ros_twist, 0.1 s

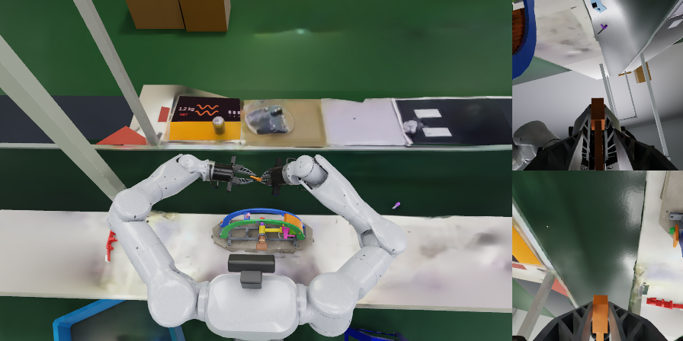R 469 -12 306, 24 67 -71, -97 10 -22, 9. L 469 19 323, -5 -97 -22, 97 -10 23, 21. Camera -124 -32 1317, 53 4 -85, 3 -100 -2

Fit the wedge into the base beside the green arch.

right_twist: {linear: {x: -0.001, y: 0.002, z: -0.003}, angular: {x: 0.00, y: 0.00, z: 0.00}}
right_gripper: {position: 0.000}
left_twist: {linear: {x: 0.000, y: 0.000, z: 0.000}, angular: {x: 0.00, y: 0.00, z: 0.00}}
left_gripper: {position: 0.000}
